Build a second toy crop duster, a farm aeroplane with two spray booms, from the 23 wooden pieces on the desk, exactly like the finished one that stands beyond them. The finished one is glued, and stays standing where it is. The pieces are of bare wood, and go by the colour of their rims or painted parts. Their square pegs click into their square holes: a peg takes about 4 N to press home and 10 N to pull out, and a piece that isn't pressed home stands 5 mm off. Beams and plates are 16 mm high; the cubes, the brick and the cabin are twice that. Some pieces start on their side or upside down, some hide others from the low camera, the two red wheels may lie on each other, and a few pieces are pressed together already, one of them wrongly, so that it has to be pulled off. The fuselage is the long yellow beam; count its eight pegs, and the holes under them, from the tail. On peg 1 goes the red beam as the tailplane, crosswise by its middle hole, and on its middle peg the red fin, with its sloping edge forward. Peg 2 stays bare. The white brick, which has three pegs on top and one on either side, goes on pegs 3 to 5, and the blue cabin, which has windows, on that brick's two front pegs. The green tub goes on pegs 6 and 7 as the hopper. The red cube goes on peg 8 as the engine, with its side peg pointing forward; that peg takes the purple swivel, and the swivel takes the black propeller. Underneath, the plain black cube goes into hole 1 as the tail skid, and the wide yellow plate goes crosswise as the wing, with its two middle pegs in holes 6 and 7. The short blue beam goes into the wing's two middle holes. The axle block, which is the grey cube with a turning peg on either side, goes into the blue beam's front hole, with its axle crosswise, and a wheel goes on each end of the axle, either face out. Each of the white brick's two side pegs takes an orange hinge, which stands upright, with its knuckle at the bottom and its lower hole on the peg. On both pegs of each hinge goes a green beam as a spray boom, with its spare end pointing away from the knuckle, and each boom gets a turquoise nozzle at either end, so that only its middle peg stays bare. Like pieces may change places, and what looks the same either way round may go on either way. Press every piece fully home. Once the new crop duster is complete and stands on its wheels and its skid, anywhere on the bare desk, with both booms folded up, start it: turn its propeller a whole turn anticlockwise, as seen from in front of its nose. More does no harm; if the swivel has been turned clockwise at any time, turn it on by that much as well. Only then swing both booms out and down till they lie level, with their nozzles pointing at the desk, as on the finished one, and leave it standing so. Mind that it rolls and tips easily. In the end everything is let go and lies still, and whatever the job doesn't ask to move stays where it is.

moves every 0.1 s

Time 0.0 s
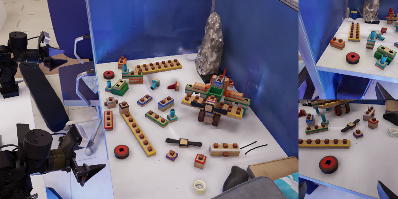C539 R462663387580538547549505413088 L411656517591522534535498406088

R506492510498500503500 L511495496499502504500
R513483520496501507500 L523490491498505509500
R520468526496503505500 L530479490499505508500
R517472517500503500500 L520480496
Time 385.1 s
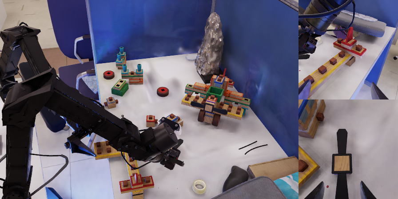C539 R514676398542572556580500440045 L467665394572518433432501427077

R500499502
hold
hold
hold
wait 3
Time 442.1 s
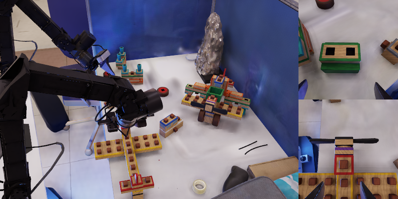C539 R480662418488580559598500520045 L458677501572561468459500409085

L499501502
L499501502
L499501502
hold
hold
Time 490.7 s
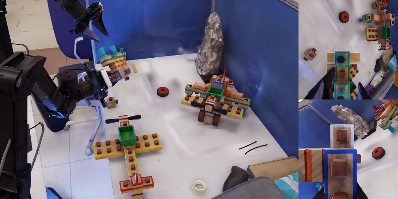C539 R469650467578502562540574446031 L459619482563578494574439471045

L500502500
hold
hold
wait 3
R503499486498501501490 L501504505505505501500
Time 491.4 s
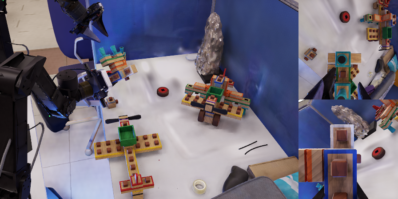C539 R469650467578502562540574446031 L459619482562578495574439471045

R505498471496501502490 L501507510510510502500
R507499471496502502490 L501507510510510502500
R506503470495502502490 L501507510511512503500
R505505468493501502490 L501508510512513503500
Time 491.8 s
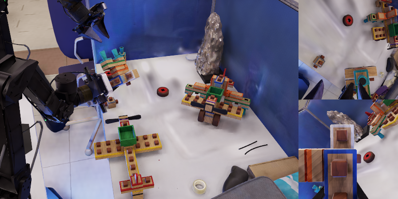C539 R471648455579506561538573443031 L460622486559581497571446455045

R505503472494501502490 L501508509510512503500
R503504486496501501490 L501508510511514503500
R499506497497499501490 L502509512513516504500
R498506500 L502510514515518504500
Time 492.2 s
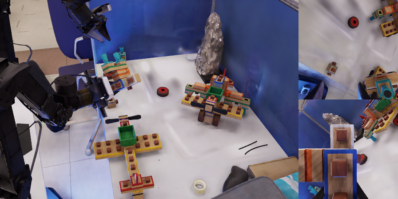C539 R472647449580508560537572441031 L460626491555583500564457436045

R499505500 L502511515515519504500
R500504500 L502511515515519505500
R500505500 L502512515515520506500
R500504499 L501511515514520506500
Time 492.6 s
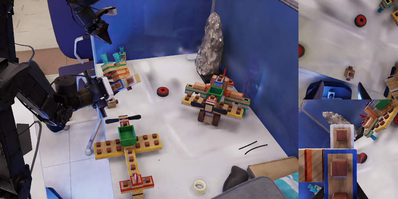C539 R472648449579509560537572441031 L461630496550587503550474417045

R500503500 L501510516514520505500
R501503500 L502510515513520505500
R500502500 L502510515513521506500
L502511515513521506500
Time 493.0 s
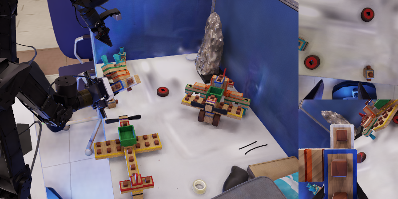C539 R472648449579510560537571440031 L462634502545589506530492405045

L501511515512521506500
L502511515512521507500
L502510516512521507500
L501511515511521507500
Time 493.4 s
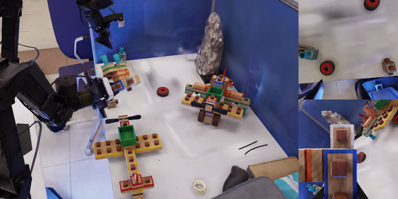C539 R472648449579510560537571440031 L463639508539592509506507400045

L501511516511521507500
L501511516510521507505
L501511516510522507505
L501510516509522508500
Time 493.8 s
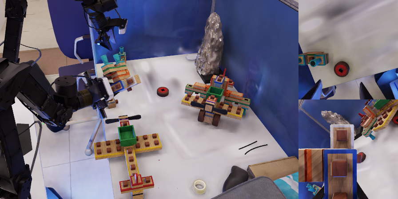C539 R472648449579510560536571440031 L464643514533594511480518404049

L502510516509522508500
L501511516508522508500
L500511515508522508500
L500511515508522508500
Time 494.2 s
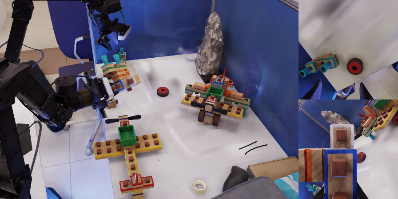C539 R472648449579510560536571440031 L464648520527595512454524415049

L501511515507522508500
L501511516506523508500
L500511516506523508500
L500511515505523509500
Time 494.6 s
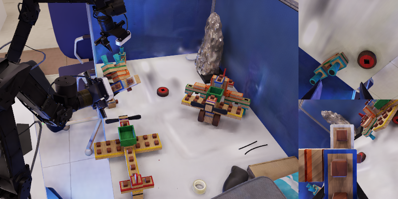C539 R472649449579510560536571440031 L465652526521597514431525432049

L501511514505523509500
L500512515504523509500
L499511515504523509500
L499511515503523509500
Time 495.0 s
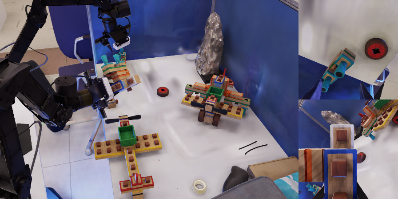C539 R472649449579510560536571440031 L466657532515598514413520455049

L499511514503523509500
L499511514502523509500
L499511514501523509500
L498507509500516506500
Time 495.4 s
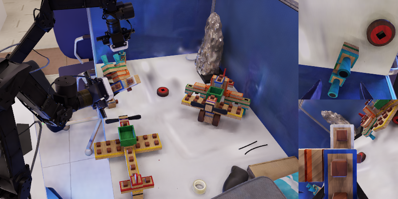C539 R472649449579510560536571440031 L467660537510598514403513478049

L498507507500514506500
L499505507500514505500
L498507508500514506500
L497505505499509505500
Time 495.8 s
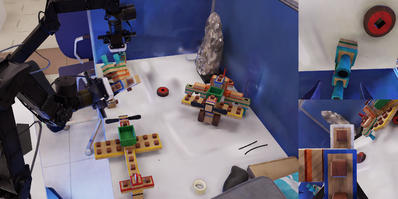C539 R472649449579510560536571440031 L468663540506599514400507495049

L497503504499508504500
L498503503499509504500
L498504505499510504500
L497506505499510505500
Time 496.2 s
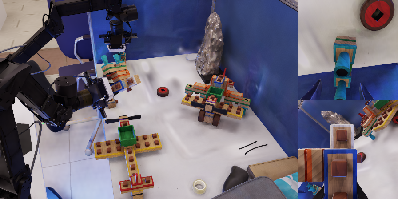C539 R472648449579510560536571440031 L468665542504599514400503505049

L497505505499509504500
L497503502499506503500
L497501500499503502500
L497500499
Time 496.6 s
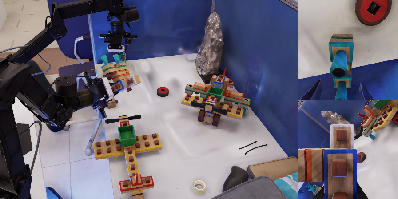C539 R472648449579510560537571440031 L468666544502599514401501511049

L497500499
L498500499
L498500499
L498500499
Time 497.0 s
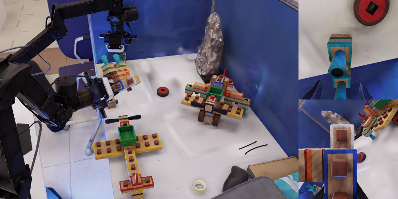C539 R472648449579510560537571440031 L467666543501599514401500512049

hold
hold
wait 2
L501510501
L501519502
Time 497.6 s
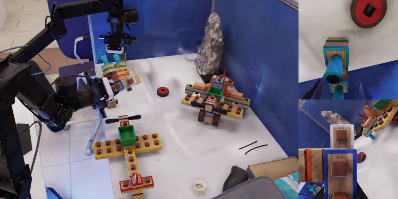C539 R472648449579510560537571440031 L466669543499599512401497512049

L504517503
L506511504501500497500
L505507503501500497500
L503507503
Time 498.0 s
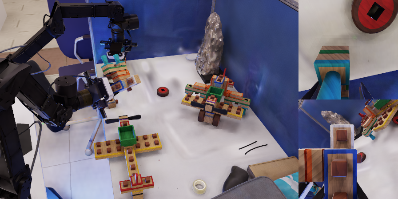C539 R472648449579510560537571440031 L467676544499599512401498512049

L503505502
L504503502
L504503502
L503503502
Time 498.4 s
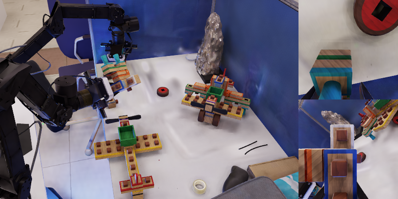C539 R472648449579510560537571440031 L467678544500599513401498512049

L502505502
L502502501
L502499501
L502496501
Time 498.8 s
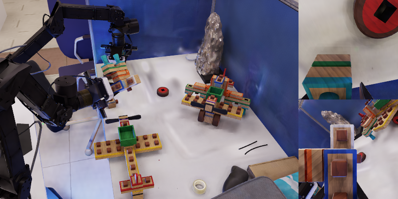C539 R472648449579510560537571440031 L467680545500599512401498512049

L502496501
L502496500
L502496500
L502497500500500498460
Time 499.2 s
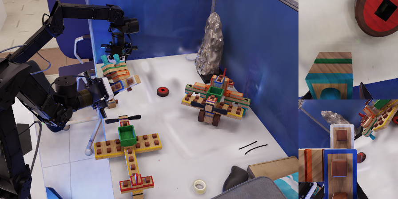C539 R472648449579510560537571440031 L467679545501599513401499512043

L501499500500500499460
L501499500500500500464
L500500500501500500470
L500500500500500500470
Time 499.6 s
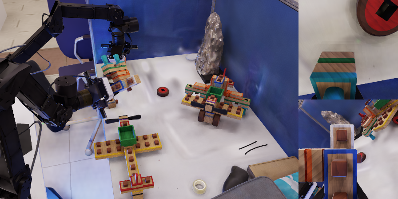C539 R472648449579510560537571440031 L468679545501599513401500512031

L500501500500500500470
hold
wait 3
R502496500503504507490
R504492500506507514490
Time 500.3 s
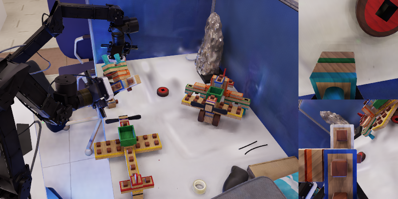C539 R472647450580512558532574441031 L468679545501599513401500512031

R506491499508509519490
R506494498507509520490
R505496498506509521490 L500485499
R504496497507509520490 L499470499
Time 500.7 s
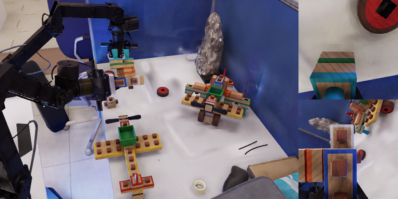C539 R474643450582525552508585447031 L468675545503599513401502512031

R503498497505507514490 L497476498
R503499496504507513490 L493484486496499497490
R504496496504508515490 L493485475493498493490
R504494496504507513490 L500480477494497490490
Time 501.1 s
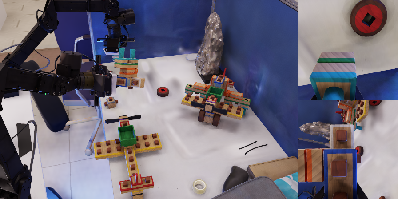C539 R475641451581535548489588453031 L466667540507599509401506511031

R504495496505507513490 L504481474493496486490
R504496496505508516490 L499489468491496485490
R503496497504507513490 L500491473492497487490
R503497496504507514490 L505486472492496484490
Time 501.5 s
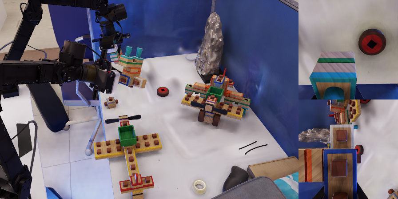C539 R476638450578544544472588461031 L465662530522597501403522506031

R503498496504507516490 L502487469491495483490
R503498497504506513490 L502489473492496487490
R503498496504507513490 L504486471492497485490
R503498496504508516490 L501488469491496484490
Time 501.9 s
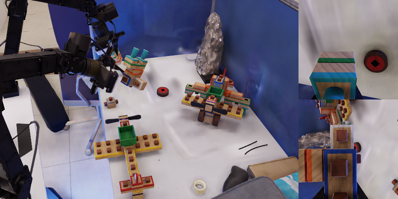C539 R477636451573554542455584470031 L463659519538592494407538499031

R502497497503506513490 L501488472492496486490
R502497496503507513490 L505485472491496484490
R502498496504508516490 L503486469491495483490
R502497496503506513490 L503488473492497486490
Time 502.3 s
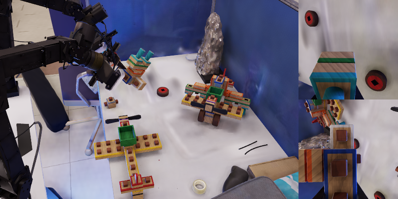C539 R478634451567563541440577480031 L462654508553584488415553491031

R502498494503507514490 L505485471491497485490
R502497495504508516490 L502485469490496484490
R501497496503506513490 L502486472491497486490
R501497495503507513490 L504484472491497484490
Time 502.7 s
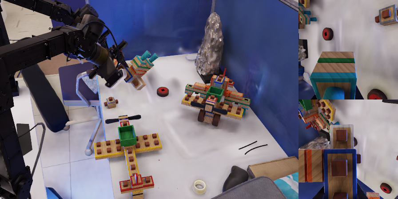C539 R480631451559570540427568490031 L460650498566573482425564483031

R502497495503508516490 L503484470490495483490
R501498495503506514490 L502485474492496486490
R501498494503506514490 L504482475492496484490
R500497495504507516490 L502483472491495483490
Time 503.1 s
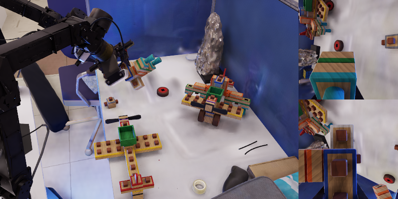C539 R481629451550576541416555501031 L459647487578559479437574474031

R499497496503506513490 L502485474492496486490
R500497495503507514490 L503481475491495484490
R501496495503508516490 L502480472490494482490
R499497496503506514490 L502483475491496485490
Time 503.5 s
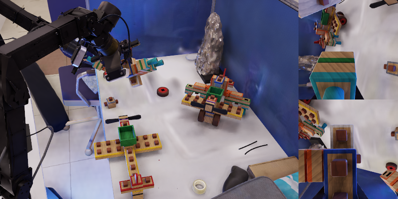C539 R482626452541580543409541511031 L458643476587543477451580465031

R499498494503506515490 L503480476491495484490
R499497495504507517490 L501479473490494482490
R499497496503506514490 L500481476491496485490
R498497495502506514490 L501480478491496484490
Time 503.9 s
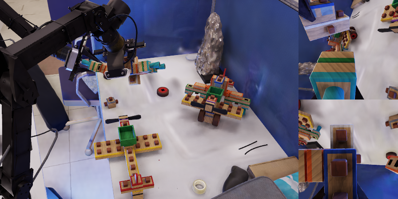C539 R484623452532583546405525520031 L457638466594526477466583456031

R497497496503506515490 L501482479491495485490
R497498496503505515490 L500484476491496485490
R497500494501504510490 L501486487493496489490
R495502495499502506490 L501488491494496491490
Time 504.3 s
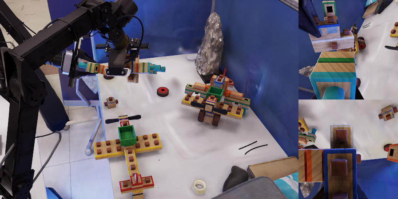C539 R485622452525584548404513527031 L457634459597512479478584450031

R495502495499501504490 L500489491494496492490
R495502496499500503490 L499490489494498492490
R496502496 L500490491495498492490
R496503496 L500491493495498493490
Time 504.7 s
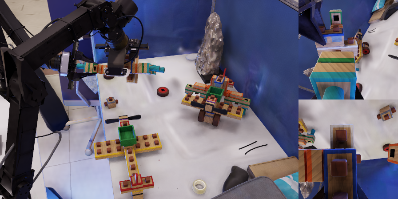C539 R484622452524585548404512527031 L456632455598505480485583446031

R497502497 L500492494496498494490
R498501498 L500493495496498494490
R499500498 L499493494496498494490
L499493495496498495490
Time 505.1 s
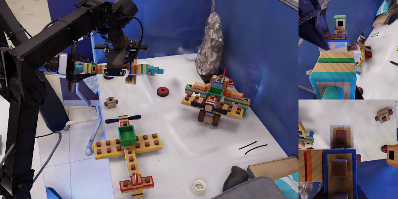C539 R483623451522585547404511526031 L456631452598500482490582443031

L500494498497499496490
L501496500498499497490
L501496501
L500496501
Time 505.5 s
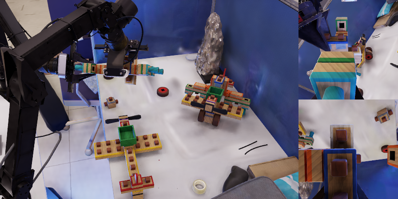C539 R483623451522585547404510526031 L456631451598498482491581442031

L500496501
L500496501
L500498500
hold
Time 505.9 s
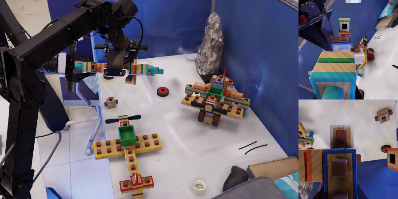C539 R483623451522585547404510527031 L456630452598496483493581441031

hold
hold
hold
L509499499
L516499498
